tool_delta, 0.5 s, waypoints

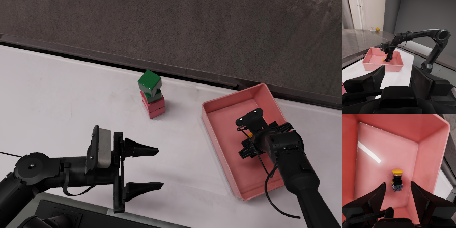R 275 663 171, 16 93 32, 83 -30 46, 62. L -33 463 57, 96 27 8, 15 -25 -96, 69. Camera 754, 0 94 35, 100 0 0

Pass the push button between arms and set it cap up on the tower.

R495497548499501501483 L501499499499500500499
